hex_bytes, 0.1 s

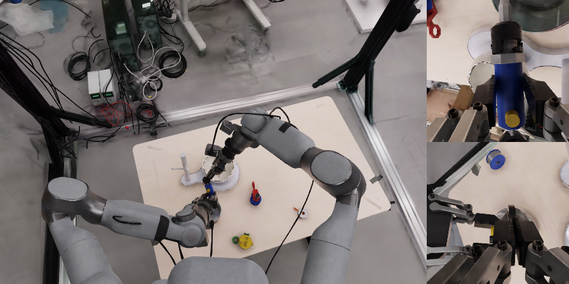R -2 1129 430, -51 77 -39, 15 53 84, 6. L 16 1180 394, 22 72 65, -95 31 -2, 26. Camera 1315, 2 89 46, 100 -2 0

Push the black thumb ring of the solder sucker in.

7E97FF817800800800FFF800800800800800800FFF
